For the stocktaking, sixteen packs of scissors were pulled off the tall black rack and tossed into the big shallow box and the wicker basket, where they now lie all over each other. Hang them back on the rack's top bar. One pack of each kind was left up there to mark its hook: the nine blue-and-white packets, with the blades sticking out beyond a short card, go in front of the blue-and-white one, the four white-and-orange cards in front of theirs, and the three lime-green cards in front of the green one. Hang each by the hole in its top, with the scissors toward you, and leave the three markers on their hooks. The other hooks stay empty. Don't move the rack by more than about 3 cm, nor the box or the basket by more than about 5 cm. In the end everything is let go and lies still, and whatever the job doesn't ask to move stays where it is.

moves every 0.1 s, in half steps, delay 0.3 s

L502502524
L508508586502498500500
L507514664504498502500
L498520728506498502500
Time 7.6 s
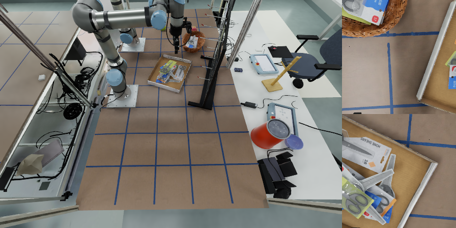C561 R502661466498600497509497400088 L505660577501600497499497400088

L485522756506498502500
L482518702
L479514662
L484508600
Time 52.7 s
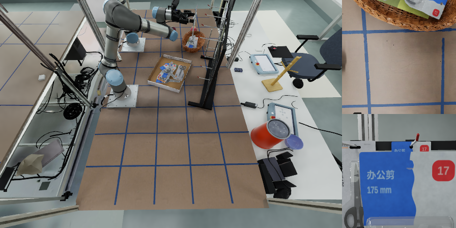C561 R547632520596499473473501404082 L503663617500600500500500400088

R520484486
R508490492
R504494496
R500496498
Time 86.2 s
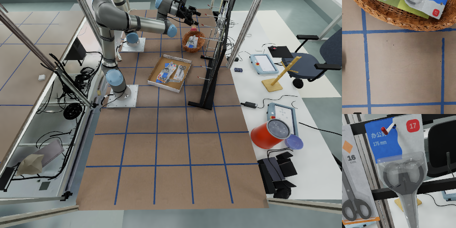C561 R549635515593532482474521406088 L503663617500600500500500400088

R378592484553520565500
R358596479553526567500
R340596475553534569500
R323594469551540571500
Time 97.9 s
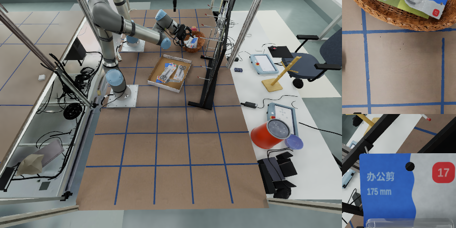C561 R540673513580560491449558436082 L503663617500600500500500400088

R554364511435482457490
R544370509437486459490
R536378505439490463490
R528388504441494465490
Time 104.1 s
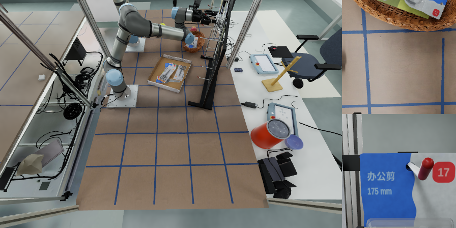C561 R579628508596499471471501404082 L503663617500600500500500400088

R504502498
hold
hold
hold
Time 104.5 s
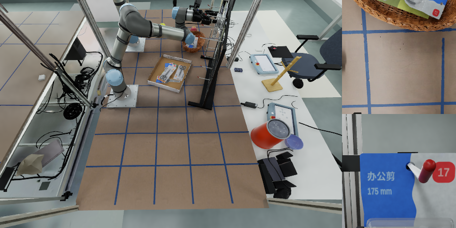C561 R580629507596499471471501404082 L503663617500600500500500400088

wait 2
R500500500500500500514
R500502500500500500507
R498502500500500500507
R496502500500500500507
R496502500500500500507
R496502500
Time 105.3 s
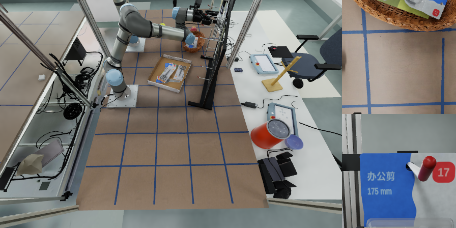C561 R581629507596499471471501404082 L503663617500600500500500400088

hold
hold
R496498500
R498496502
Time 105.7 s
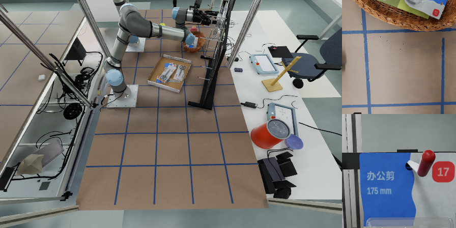C561 R580629507596499471471501404088 L503663617500600500500500400088

R498496502
hold
hold
hold
hold
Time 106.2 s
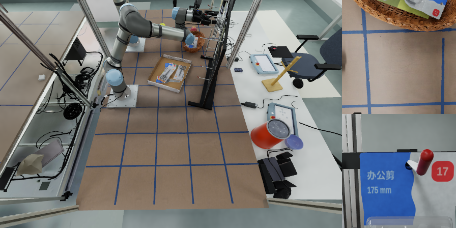C561 R580629507596499471471501404088 L503663617500600500500500400088

R466500509496500508500
R388506526490498522500
R309514533483498536500
R286520530479498538500
R324518519483498530500
R380516508488498520500
R434512503492500510500
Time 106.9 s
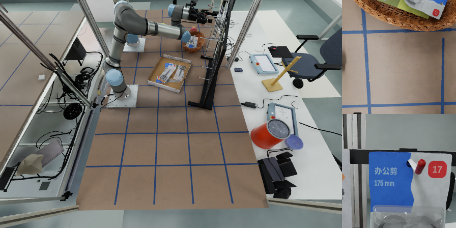C561 R566629511596507471472494404088 L503663617500600500500500400088

R466508501496500506500
R484506500
R492504500
R498504500
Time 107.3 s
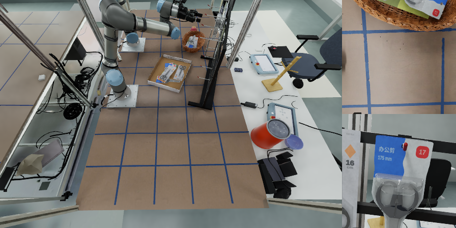C561 R552630512595513471473487405088 L503663617500600500500500400088

hold
hold
hold
hold
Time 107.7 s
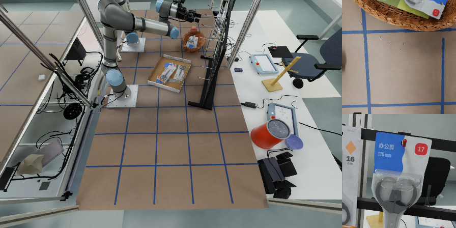C561 R551631512595514471473486405088 L503663617500600500500500400088

hold
R504502500494496504500
R506504498488494512500
R506508498480490520500
R504512496473484530500
R502520492465480539500
R496530490459476547500
R486540484455470555500
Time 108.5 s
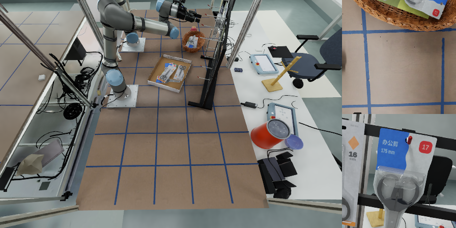C561 R552632512595518473477480405088 L503663617500600500500500400088

R474552480451466561500
R458562475451462569500
R439574469451458573500
R417582463453456577500
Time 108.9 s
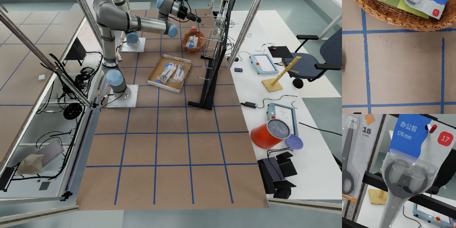C561 R551636511592532479493460409088 L503663617500600500500500400088

R395588460457454579500
R373592456461452581500
R353592455467452583500
R335590453473452582500
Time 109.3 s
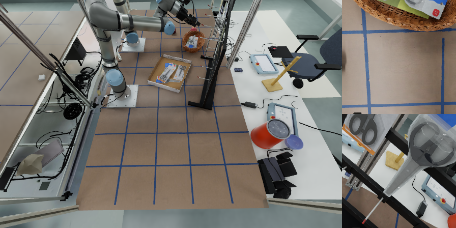C561 R544645507582555485523445420088 L503663617500600500500500400088

R321586453479452580500
R313578455485454578500
R309570459491456574500
R311558463495460568500
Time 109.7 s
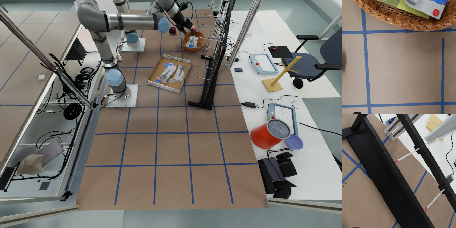C561 R527656502561579490556448435088 L503663617500600500500500400088

R319548469499466562500
R333538473501470554500
R354530479503476546500
R380522484503480536500
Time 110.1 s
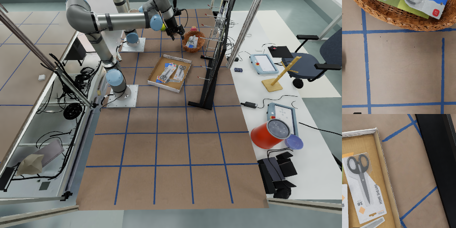C561 R505664497536593496579467449088 L503663617500600500500500400088

R412514490502486526500
R442508493502492516500
R466504495502496510500
R480502496
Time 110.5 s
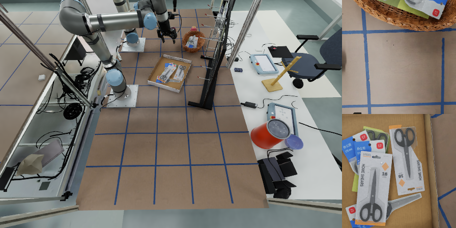C561 R489667495519598499589483457088 L503663617500600500500500400088

R490502498
R494502498
R496502500
hold
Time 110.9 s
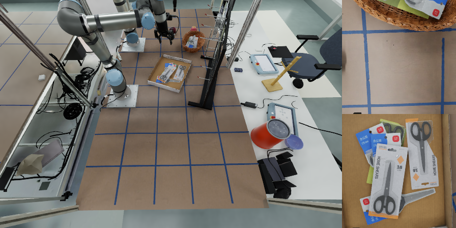C561 R485668494515599500590486458088 L503663617500600500500500400088

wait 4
R506514502
R520556510500502500500
R536616519502506502500
R546684527502510504500
R545744531504514506500
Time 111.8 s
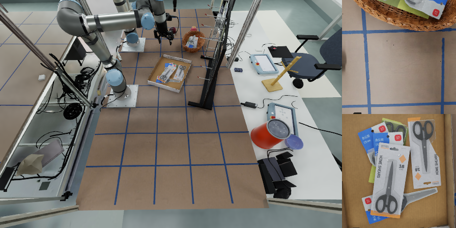C561 R485669494515599501590487459088 L503663617500600500500500400088

R532704525504512504500
R516728524504514506500
R496736518504516506500
R478744514504516506500
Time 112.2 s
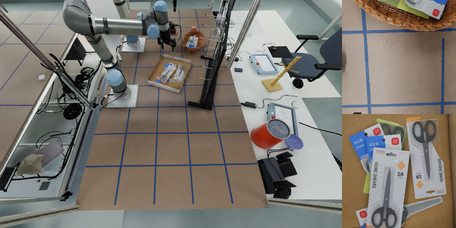C561 R490691497513599501588489455088 L503663617500600500500500400088

R466726509504516506500
R464678505502512504500
R470620501502508504500
R480570500
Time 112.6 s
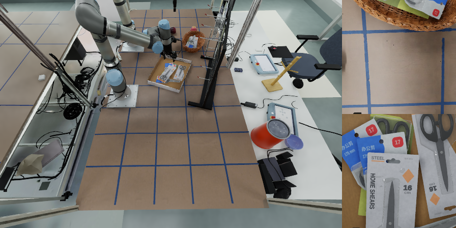C561 R490718500511599502586492449088 L503663617500600500500500400088

R488536500
R494518500
R498508500
R500504500
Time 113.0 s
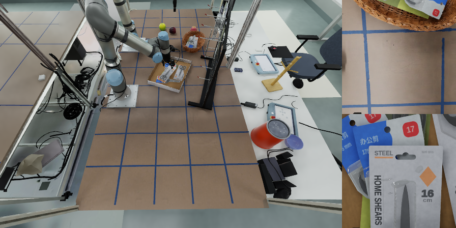C561 R487732500509600502584493446088 L503663617500600500500500400088

hold
hold
hold
hold
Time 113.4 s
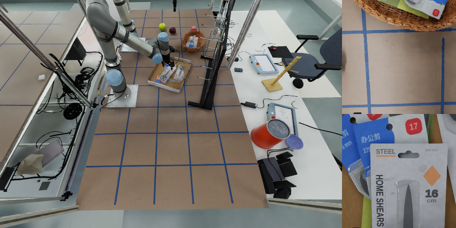C561 R486733500509600503584494446088 L503663617500600500500500400088

hold
R502506500500500500460
R502512500500500500460
R502518502498500498460
R502520502
R500520500498500500460
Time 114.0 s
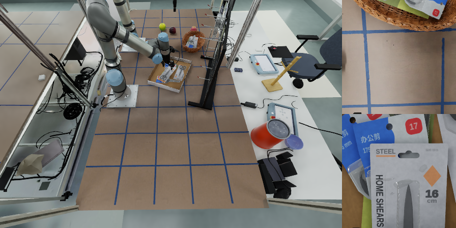C561 R486734500509600503584494446088 L503663617500600500500500400088

R500520500498500500466
R500518500500500500480
R500516500500500500482
R500516502500500500487
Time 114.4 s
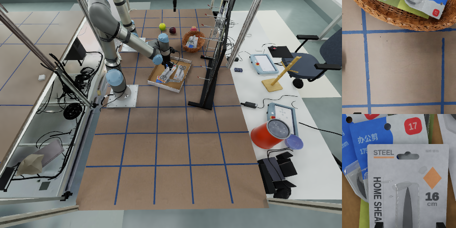C561 R487736500510600502584493446048 L503663617500600500500500400088

R500514502
R500512502
R500510500
R500510500
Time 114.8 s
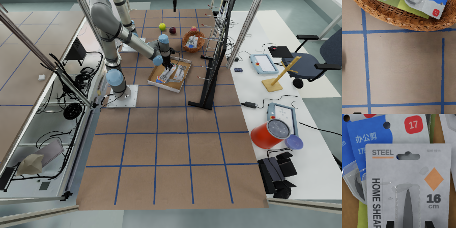C561 R487738500510600502584493446030 L503663617500600500500500400088

R500510500
R500510500
R500508500
R498508500
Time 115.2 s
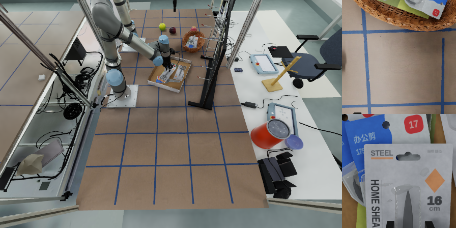C561 R487739500510600502584493446030 L503663617500600500500500400088

R498508500
R498508500
R500510500
R500510500
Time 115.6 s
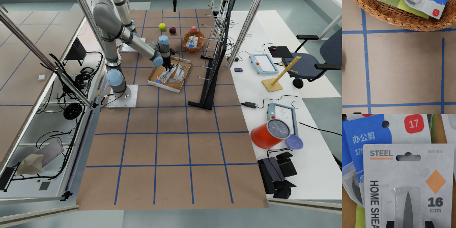C561 R487740500510600502584493446030 L503663617500600500500500400088

R500510500
R500508500
R500504500
hold
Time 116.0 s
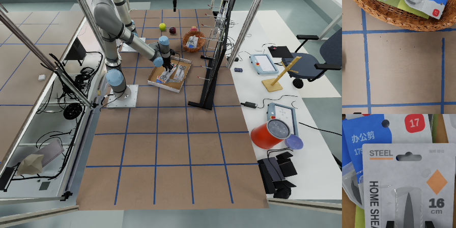C561 R487741500510600502584493446030 L503663617500600500500500400088

hold
hold
R498500500498500500470
R498500500498500500470
R498500500498500500470
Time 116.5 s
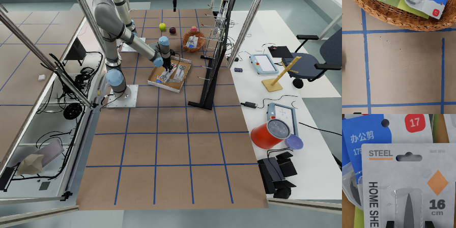C561 R487742500509600502584493446030 L503663617500600500500500400088

hold
R500500500500500500479
R502500500500500500485
R502500500500500500485
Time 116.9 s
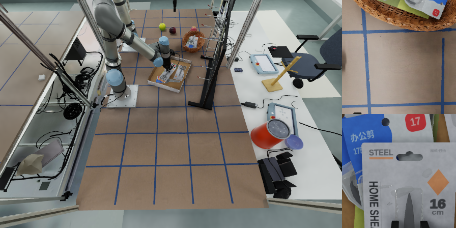C561 R487742500509600501584493446016 L503663617500600500500500400088

R502500500500500500485
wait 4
R500490500
R500480500
R500458500
R500438500
R500424500
R500414500
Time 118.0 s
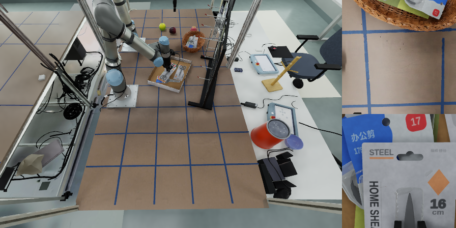C561 R487741500509600501584493446016 L503663617500600500500500400088

R500410500
R500408500
R500430500
R500450500
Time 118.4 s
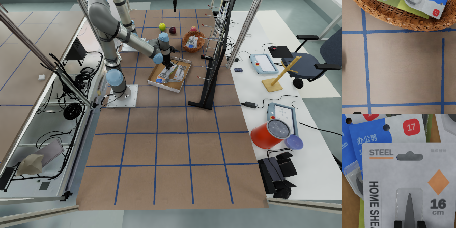C561 R487732500509600501584493446016 L503663617500600500500500400088

R500470500
R500484502
R500492502
R500496502
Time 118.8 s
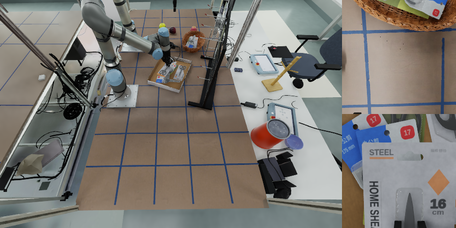C561 R487724500509600501584493446016 L503663617500600500500500400088

hold
hold
hold
hold
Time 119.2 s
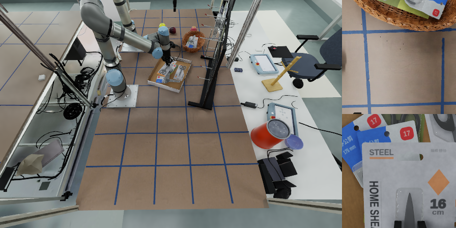C561 R487723500509600501584493446016 L503663617500600500500500400088

hold
R514494504500502494490
R552476515496504482490
R609444536493510460490
R667402563491516438490
R714352596492526414490
R678370585495522428490
R688332609502530414490
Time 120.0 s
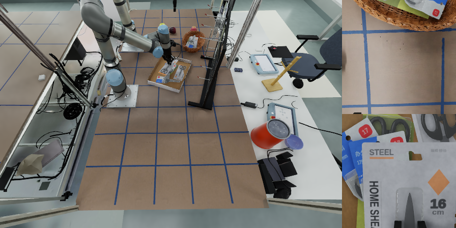C561 R495719502519598499581483444016 L503663617500600500500500400088

R678298631514536406490
R638332608515530424490
R626304624525534416490
R600290628534536413490
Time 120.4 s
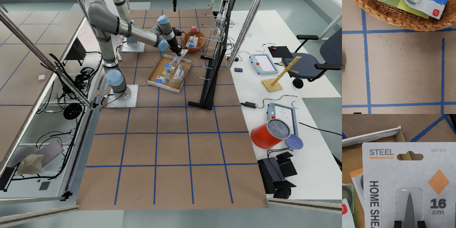C561 R519700514551586493564457437016 L503663617500600500500500400088

R572332603529528431490
R554330601535530431490
R532350587535526439490
R519376572531522451490
